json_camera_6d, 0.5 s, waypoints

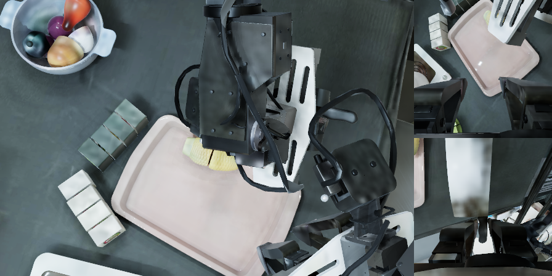R 136 -31 644, 49 -13 86, 14 -96 -23, 14. L 78 106 557, -49 -11 86, 84 -31 44, 38. Camera 717, 1 -23 -97
{"right": {"position": [0.136, -0.031, 0.644], "rotation": [-0.858, -0.236, 0.456, 0.144, -0.963, -0.227], "gripper": 0.014}, "left": {"position": [0.078, 0.106, 0.557], "rotation": [-0.219, -0.946, -0.240, 0.842, -0.307, 0.444], "gripper": 0.038}}

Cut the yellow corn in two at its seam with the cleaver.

{"right": {"position": [0.084, 0.018, 0.630], "rotation": [-0.562, -0.689, 0.458, 0.381, -0.707, -0.597], "gripper": 0.000}, "left": {"position": [0.066, 0.103, 0.571], "rotation": [-0.228, -0.943, -0.241, 0.840, -0.316, 0.441], "gripper": 0.038}}
